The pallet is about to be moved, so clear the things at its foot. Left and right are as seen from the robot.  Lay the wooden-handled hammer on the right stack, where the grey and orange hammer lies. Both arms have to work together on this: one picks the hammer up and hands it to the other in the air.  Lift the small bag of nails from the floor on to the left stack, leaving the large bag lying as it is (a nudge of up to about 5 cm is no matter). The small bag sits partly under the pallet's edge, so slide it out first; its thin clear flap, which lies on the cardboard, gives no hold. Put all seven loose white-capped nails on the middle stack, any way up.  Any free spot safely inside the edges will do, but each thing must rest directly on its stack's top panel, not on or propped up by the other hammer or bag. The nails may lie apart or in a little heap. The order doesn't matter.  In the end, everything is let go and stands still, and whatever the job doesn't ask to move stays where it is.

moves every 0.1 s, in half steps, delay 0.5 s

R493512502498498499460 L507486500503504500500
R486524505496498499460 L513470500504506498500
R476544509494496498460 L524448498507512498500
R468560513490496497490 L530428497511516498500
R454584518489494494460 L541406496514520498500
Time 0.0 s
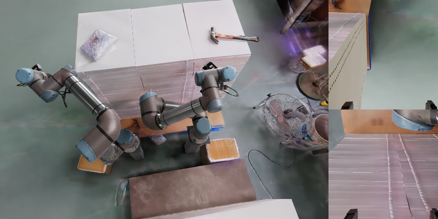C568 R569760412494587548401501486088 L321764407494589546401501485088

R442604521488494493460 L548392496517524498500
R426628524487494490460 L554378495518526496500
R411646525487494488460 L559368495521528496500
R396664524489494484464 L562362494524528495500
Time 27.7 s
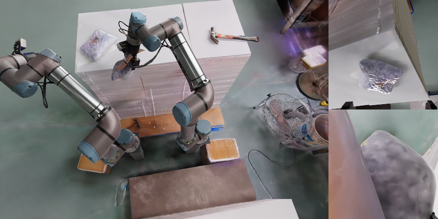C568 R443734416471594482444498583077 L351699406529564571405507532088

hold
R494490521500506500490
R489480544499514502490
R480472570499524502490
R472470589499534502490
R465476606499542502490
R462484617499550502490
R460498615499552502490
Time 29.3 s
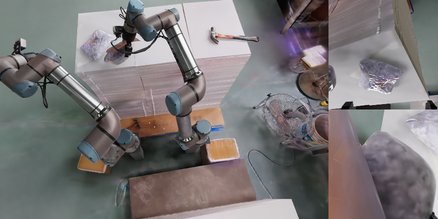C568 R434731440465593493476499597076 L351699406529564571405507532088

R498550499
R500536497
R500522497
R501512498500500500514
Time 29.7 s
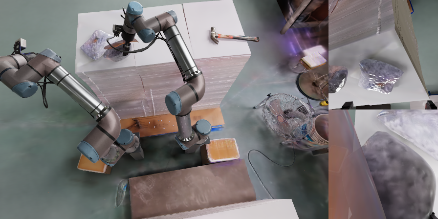C568 R432737446464593497491500600076 L351699406529564571405507532088

R501504498500500500512
R501500498500500500512
R501498496500500500512
R501498498500500500510
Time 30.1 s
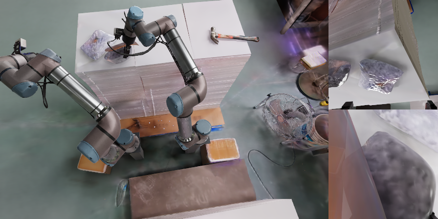C568 R432743446464593497494500600076 L351699406529564571405507532088

hold
R506488499
R510476500
R517456500
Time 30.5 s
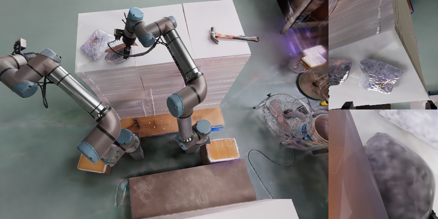C568 R432744446464593497494500600083 L351699406529564571405507532088

R523442502
R528428503
R532420504
R532416504
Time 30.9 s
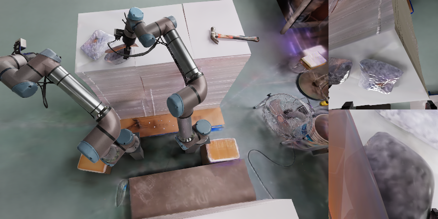C568 R432744446464593497494500600088 L351699406529564571405507532088

R532418504
R524438505
R516460505
R509480504
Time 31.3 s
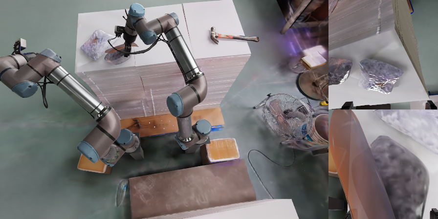C568 R434738446464593498494500600088 L351699406529564571405507532088

R505492504
R502498504
hold
hold
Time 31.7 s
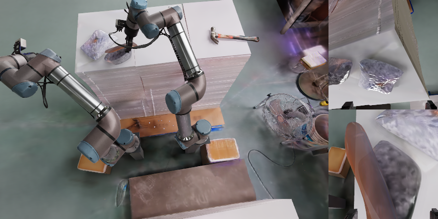C568 R438727446464593498494500600088 L351699406529564571405507532088

hold
hold
hold
hold
